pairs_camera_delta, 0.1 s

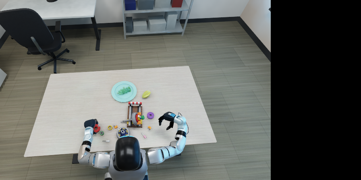R 209 271 1102, -48 87 10, -81 -48 35, 45, tips -56 55 113, -54 108 120, -62 49 36. L -320 315 1229, 18 56 81, 2 -82 57, 68, tips 7 41 124, 8 123 132, 42 42 54. Camera 1215, -1 -56 -83

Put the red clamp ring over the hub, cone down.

R: position x=+0 y=+0 z=+0 rotation rx=+0.0 ry=+0.0 rz=+0.0 grip=+4 thumb thumb_x=+0 thumb_y=+1 thumb_z=+0 index index_x=+0 index_y=+0 index_z=+0 | L: position x=+2 y=-6 z=-13 rotation rx=-0.7 ry=+0.4 rz=+0.6 grip=-12 thumb thumb_x=+0 thumb_y=-1 thumb_z=+0 index index_x=+0 index_y=+1 index_z=+0
